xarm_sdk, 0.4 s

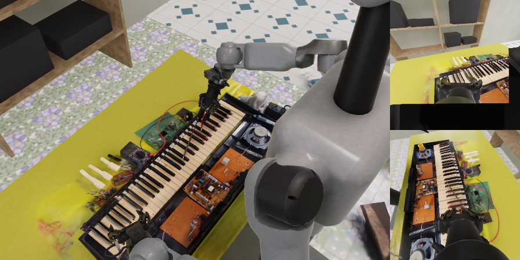R 530 -173 121, 3 43 -90, 100 -7 0, 21. L 406 338 172, 77 -21 -60, -25 -97 1, 89. Camera -98 551 1224, 43 -47 -77, -74 -68 0
right.set_servo_cartesian([529.6, -173.0, 120.7, -180.0, -25.5, 85.8])
right.set_gripper_position(203)
left.set_servo_cartesian([405.8, 337.7, 171.6, 178.6, -53.3, -13.6])
left.set_gripper_position(850)

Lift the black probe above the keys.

right.set_servo_cartesian([531.0, -133.3, 109.4, -180.0, -24.9, 100.9])
right.set_gripper_position(199)
